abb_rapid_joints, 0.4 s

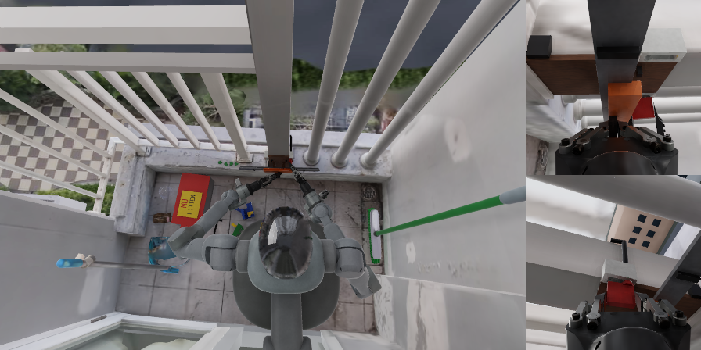R joints -78 69 7 111 85 -5 1, 456 -21 348, 85 51 -14, 2 -29 -96, 40. L joints 55 -46 16 -82 -111 24 37, 422 33 291, 48 -88 0, 0 0 100, 10. Camera -11 6 1834, 26 7 -96, 4 -100 -7
T_ROB_R: MoveAbsJ [-77.6,68.6,7.1,110.9,85.1,-4.6,1.3], vmax, fine, tool0;
T_ROB_R: g_MoveTo 40.2;
T_ROB_L: MoveAbsJ [55.0,-46.0,16.4,-82.2,-111.2,24.3,37.5], vmax, fine, tool0;
T_ROB_L: g_MoveTo 10.1;

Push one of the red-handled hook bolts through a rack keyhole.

T_ROB_R: MoveAbsJ [-80.4,69.0,8.2,109.3,88.1,-4.2,-5.0], vmax, fine, tool0;
T_ROB_R: g_MoveTo 0.0;
T_ROB_L: MoveAbsJ [55.1,-45.9,16.3,-82.4,-111.5,24.0,37.4], vmax, fine, tool0;
T_ROB_L: g_MoveTo 0.0;
